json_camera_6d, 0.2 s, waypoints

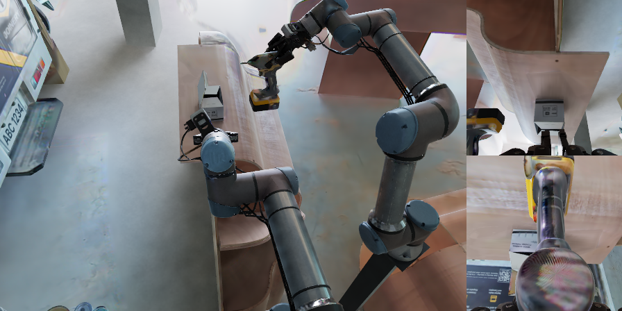R 119 -344 1297, -75 54 38, 21 74 -63, 52. L -55 -64 1101, -7 -21 97, -100 7 -5, 11. Camera 1272, 1 -64 -77
{"right": {"position": [0.119, -0.344, 1.297], "rotation": [0.623, 0.398, 0.674, 0.211, 0.744, -0.634], "gripper": 0.052}, "left": {"position": [-0.055, -0.064, 1.101], "rotation": [0.053, 0.975, 0.218, -0.996, 0.066, -0.055], "gripper": 0.011}}

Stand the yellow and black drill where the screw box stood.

{"right": {"position": [0.119, -0.344, 1.297], "rotation": [0.623, 0.397, 0.674, 0.211, 0.745, -0.633], "gripper": 0.011}, "left": {"position": [-0.047, 0.011, 1.072], "rotation": [0.032, 0.952, 0.305, -0.997, 0.052, -0.059], "gripper": 0.010}}
